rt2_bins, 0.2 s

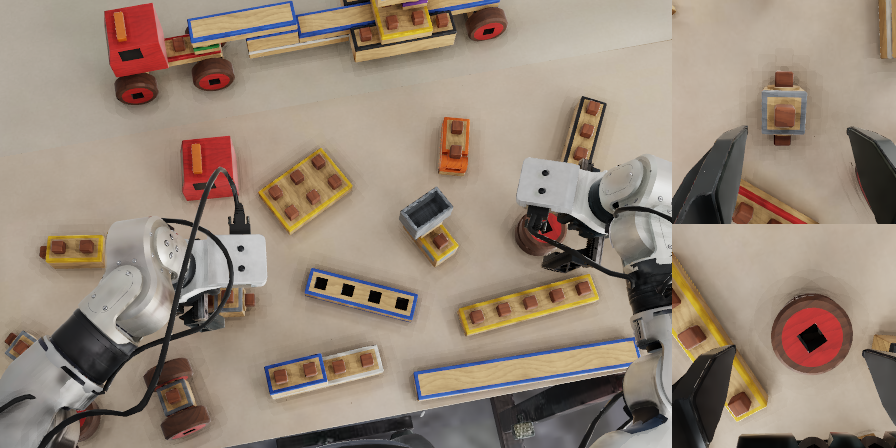R 325 -257 57, 6 24 -97, 94 -34 -3, 76. L 286 124 67, -4 -28 -96, -100 4 3, 57. Camera 70 17 929, 31 -3 -95, -10 -100 0

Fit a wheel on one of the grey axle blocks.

0 128 128 128 128 128 128 16 129 128 125 130 128 126 79
